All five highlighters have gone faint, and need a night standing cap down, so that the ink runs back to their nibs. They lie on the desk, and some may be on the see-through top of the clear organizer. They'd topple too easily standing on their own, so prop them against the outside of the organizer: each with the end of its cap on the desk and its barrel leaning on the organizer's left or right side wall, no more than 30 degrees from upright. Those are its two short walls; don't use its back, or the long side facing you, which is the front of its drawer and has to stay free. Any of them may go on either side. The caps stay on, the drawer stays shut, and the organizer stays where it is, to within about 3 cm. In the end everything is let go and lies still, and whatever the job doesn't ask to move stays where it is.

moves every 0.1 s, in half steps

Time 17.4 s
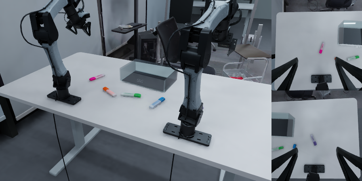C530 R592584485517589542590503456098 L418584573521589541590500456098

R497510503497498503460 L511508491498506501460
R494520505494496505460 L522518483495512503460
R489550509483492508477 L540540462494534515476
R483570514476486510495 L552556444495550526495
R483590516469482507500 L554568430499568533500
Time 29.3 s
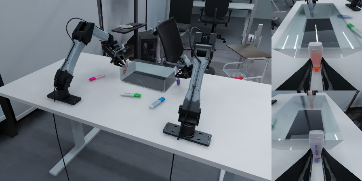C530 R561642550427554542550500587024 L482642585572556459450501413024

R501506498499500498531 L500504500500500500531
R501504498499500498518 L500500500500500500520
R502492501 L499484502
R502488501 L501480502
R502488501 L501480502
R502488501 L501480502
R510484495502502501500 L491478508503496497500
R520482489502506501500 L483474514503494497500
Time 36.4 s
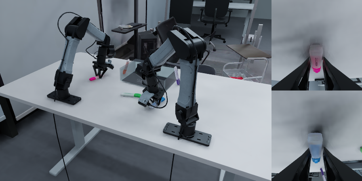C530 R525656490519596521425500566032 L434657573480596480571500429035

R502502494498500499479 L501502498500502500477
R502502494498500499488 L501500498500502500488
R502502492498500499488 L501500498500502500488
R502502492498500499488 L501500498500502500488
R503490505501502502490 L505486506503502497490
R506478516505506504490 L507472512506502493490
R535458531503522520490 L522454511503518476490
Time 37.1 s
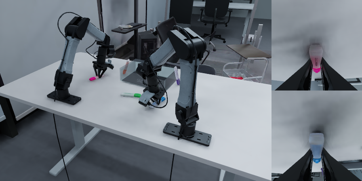C530 R526656491519596521426500567024 L434657573480596480571500429024

R558440544498538535490 L537436509500534458490
R569426556500544558490 L556424508502550438490
R560422564503540576490 L570414510506562424490
R552426563508534588490 L580414513510568415490
R542428564512530593490 L584420512513570412490
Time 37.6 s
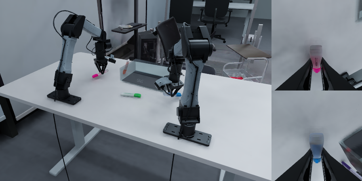C530 R546648500495599512461487591024 L440650574504597478549479416024

R525434570516530594490 L587424509514570408490
R515442577516532594490 L588424505517570407490
R507448583513540591490 L589424501519570406490
R504448591509550588490 L592424500522570404490
R501448596502558584490 L592426500527566402490
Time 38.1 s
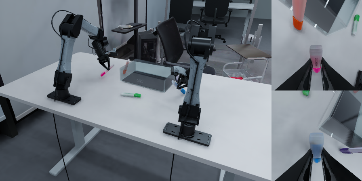C530 R557643516447580528510473596024 L455643576546584472495471405024

R502446601495564582490 L590434499529564402490
R498446591488558576490 L583444493529556408490
R495448582483552572490 L579446492529550415490
R488456561488538555490 L565450490524536432490
R483462543490526541490 L556458487520526447490
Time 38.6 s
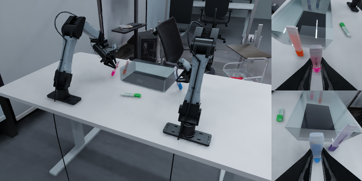C530 R559640531434561544548489587024 L466640576569563465461491408024

R483466522494514527490 L538462490515516463490
R486472513497506518490 L527468485507512475490
R489476509503502511490 L520474483503508484490
R489478509504498507490 L515478484501508488490
R489478509507498506490 L515478484501506488490
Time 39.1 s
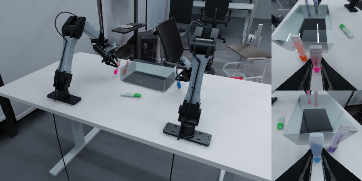C530 R559639533432556547556498583024 L469637576574557465456502410024

R490478507505496504490 L515480486501506488490
R494480507505498504490 L512482487500504492490
R496484507506498502490 L507486492502502494490
R495490503 L502490494
R497492503 L499490498
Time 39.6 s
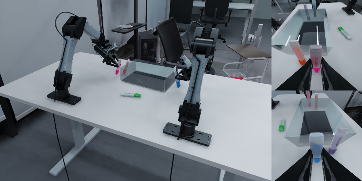C530 R558637534430554547555499583024 L471637575576554463454502411024

R499492504 L500488500
R499494502 L499488502
R499494502 L499490502
R498496499 L499494502
hold
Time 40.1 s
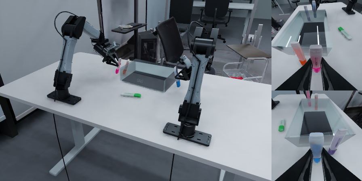C530 R558637534430554547555498583024 L471635575576554464454504411024

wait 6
R492508506500496500490 L510510493498504501490
R483518509498492499490 L519520487495506503490
R480526513498492501490 L526528483494508505490
R480536513495492503490 L526534483494508507490
R487544509491494503490 L520536489492504506490
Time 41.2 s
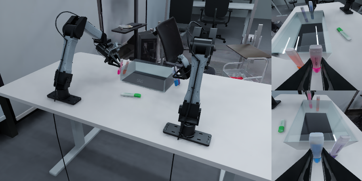C530 R554637536429554545552497586024 L475635571574554460450505414024

R490542505491494503490 L514538496491502508490
R495534503493496502490 L506534500491500508490
R496530499493498502490 L504530501491498508490
R497530497493498504490 L501528502492498506490
R499530496493498504490 L501528502492498506490
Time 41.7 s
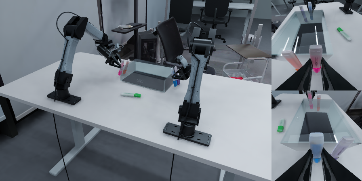C530 R554638537428554544551497586024 L476637571574554460450505414024

R499530496493498504490 L501528502492500506490
R499530498491498502490 L499526502492500506490
R499526496493500502490 L501520502494500505490
R501514498 L503506505
R501506498 L503498505
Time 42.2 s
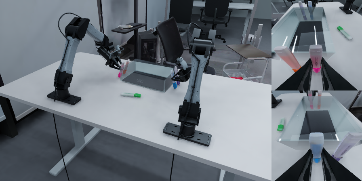C530 R553641537427554542550500587024 L476640571573554458450501414024

R500504500 L501498504
R500504500
R500504500
hold
hold
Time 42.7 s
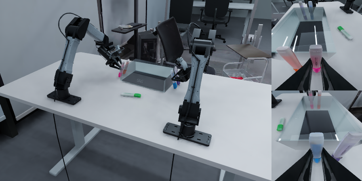C530 R554641537427554542550499587024 L476640571573554458450501414024

hold
R499502498
R499502498
R499502498
R501502498
R499504498
R499502498
R499502496
R499502496
R499502498
hold
R501502498498500499529 L500500500500500500529
R499502498498500499529 L500500500500500500529
R501502498498500499517 L500500500500500500518
hold
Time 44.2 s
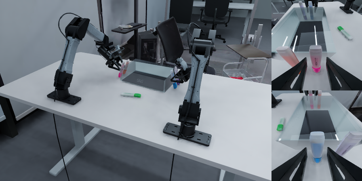C530 R553641537427554542550500587051 L476640571573554458450501414052

hold
hold
R511496497500502500500 L492498506500496500500
R519494491500506500500 L482494511500494500500
R534488485502510499500 L470490516502490501500
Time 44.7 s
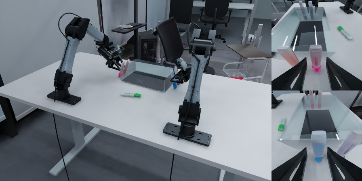C530 R553642535427554541550502586051 L475640572573554459450501413052

R544482479502512499500 L460486524502486499500
R556468479507516496500 L451480525502482499500
R559456478512518495500 L448474522504482499500
R531430480516510488500 L448464522507482498500
R502410486520502483500 L447462524507482498500
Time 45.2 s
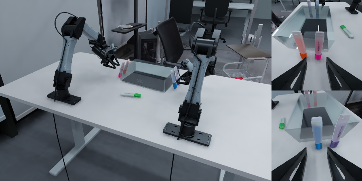C530 R561641530431555547558504581051 L467639578577554466459500409052

R461398470510496465500 L453468519507484498500
R427400449498494451500 L459472513507486498500
R400422442484490441500 L474478503504492499500
R399446445477492435500 L485480495504496499500
R401478460469492435500 L492484493
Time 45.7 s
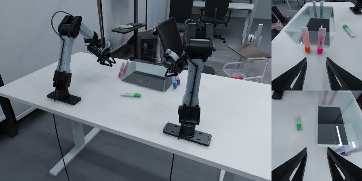C530 R539626517444577530545498589051 L461637582580554473467502406052

R406486481469490435500 L493484494
R404496501475490436500 L492484493
R400516514474490438500 L492484493
R399540518476492439500 L493486496
R397544524484492441500 L496492499
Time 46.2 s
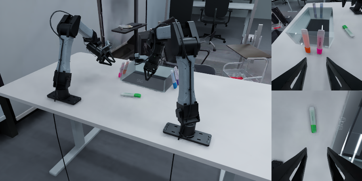C530 R512630512477597498527508596051 L460634581580554474467504406052

R398550522494494442500
R396554519500494442500
R412556516510496445500
R423558519518498447500
R458540523520504460500
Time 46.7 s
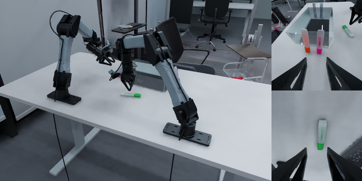C530 R489644509513599491518506598051 L460634581580555475467504406052

R479526529522506473500
R500504529519506485500
R506492529517506492500
R505488526512504495500
R503490524509504498500
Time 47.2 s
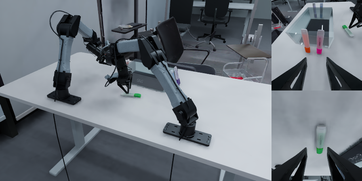C530 R487647510522598496520499598051 L460634581580555475467504406052

R502490521509502498500
R503494520509502498500
R502494515506500500500
R501496511
R500498506
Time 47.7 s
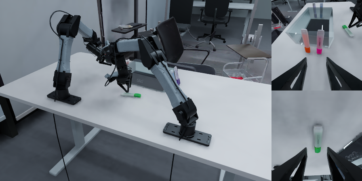C530 R487646512523597499520496598051 L460634581580555475467504406052

hold
hold
hold
R503522503497500497500
R505544504493502494500
R507556504490502491500
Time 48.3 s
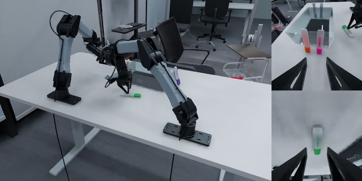C530 R488650512525597497521497598051 L460634581580555475467504406052

R507556504490502491500
R505536504493500496500
R503522503
R501508502
R502504501
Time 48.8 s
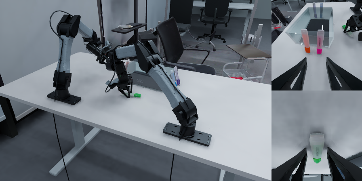C530 R489656513528596494521500598051 L460634581580555475467504406052

R502504501
R502504501
R502504501
R502504501
R500504500
R500504500
R502504501498500499460
R500504500498500499460
R502504499498500499480
R501504498498500499488
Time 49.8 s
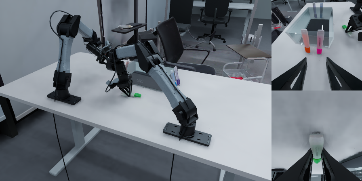C530 R489656513528596494521500598024 L460634581580555475467504406052

R501504498498500499488
R499504498498498499488
R506492500500500500490
R514480502500502500490
R550462492495508509490
R582442483491514516490
R612422475492520535490
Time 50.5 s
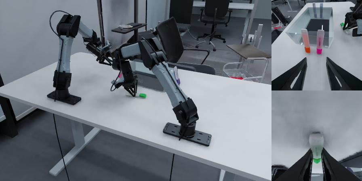C530 R499656512526596488527505596024 L460634581580555475467504406052

R609404476501520554490
R605392468511518568490
R602396459518516572490
R600412452527516572490
R597426454533516572490
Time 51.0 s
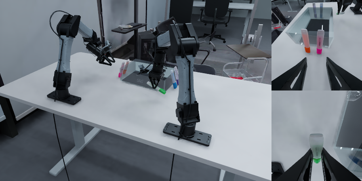C530 R527641509485599499544508589024 L460634581580555475467504406052

R589436468543514573490
R577442485552512572490
R561454512558506571490
R551462534562502572490
R526478545556494571490
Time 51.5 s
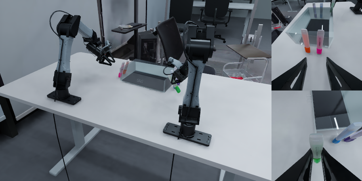C530 R551635515452578540559495581024 L460634581580555475467504406052

R507490546549488567490
R479502527530484553490
R466496511517486541490
R463482498511488526490
R469482491507492519490
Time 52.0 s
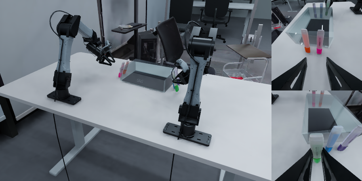C530 R553638523435557549557494582024 L460634581580555475467504406052

R474484488504494514490
R479488487501496511490
R479490487499496510490
R481490488499496510490
R484490489500498508490
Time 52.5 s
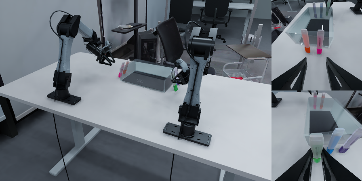C530 R551637522432555549556495583024 L460634581580555475467504406052

R490490493
R495490496
R498488499
R500488500
R500490500
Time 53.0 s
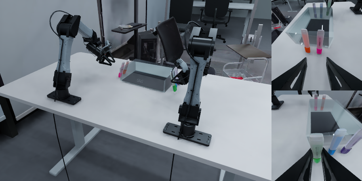C530 R550636522431553549556497583024 L460634581580555475467504406052

R500494500
hold
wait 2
R490510505498496499490
R481520509494492500490
R478526512492490500490
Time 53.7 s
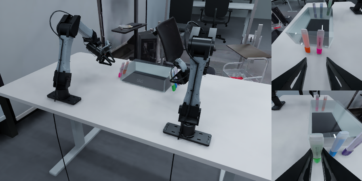C530 R548636521429553547554498584024 L460634581580555475467504406052

R482532518490490499490
R490528520494492498490
R496522520497494497490
R502518515
R504514516
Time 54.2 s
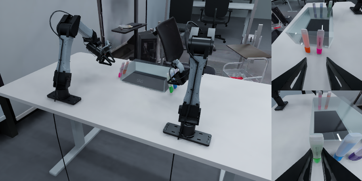C530 R545639522427554542551502586024 L460634581580555475467504406052

R504514514
R504514514
R505516512
R503514509
R503508505
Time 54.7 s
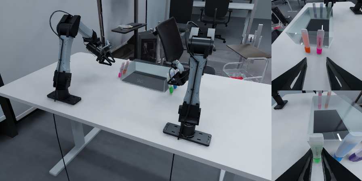C530 R545640523427555541550502586024 L460634581580555475467504406052

R503502505
hold
hold
hold
hold
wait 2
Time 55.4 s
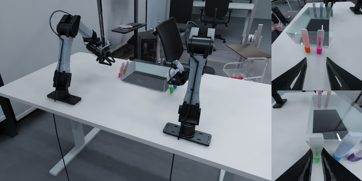C530 R546641524428556541550501587024 L460634581580555475467504406052

R500500500499500502529
R500500500499500502529
R500500500499500502517
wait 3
R508496494500504500500
R518492489502506501500
R529488479502510501500
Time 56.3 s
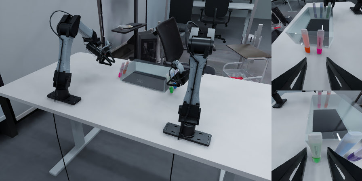C530 R547641524428556542551502586051 L460634581580555475467504406052

R540484472502516501500
R544478465504518499500
R546472464507518498500
R549472462507520498500
R547474460507520498500
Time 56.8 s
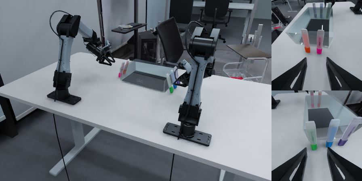C530 R557638519435555552562499579051 L460634581580555475467504406052

R538478463505518497500
R530480467505516497500
R516488475504510499500
R506494481
R500496485
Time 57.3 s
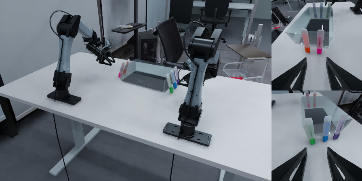C530 R562636516439555557567497574051 L460634581580555475467504406052

R500494487
R500494487
R499494489
R500492492
R499494496
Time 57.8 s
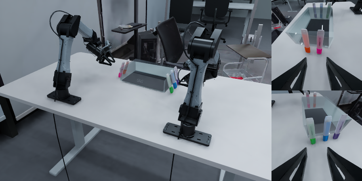C530 R562635515440555558568496574051 L460634581580555475467504406052

hold
hold
hold
hold
hold
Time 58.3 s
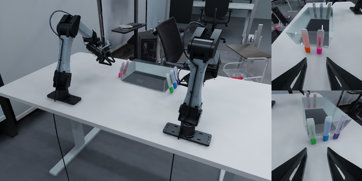C530 R562635514440554558568496574051 L460634581580555475467504406052

hold
hold
hold
hold
hold
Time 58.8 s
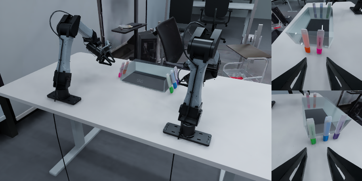C530 R562635514440554558568497573051 L460634581580555475467504406052

hold
hold
hold
hold
hold
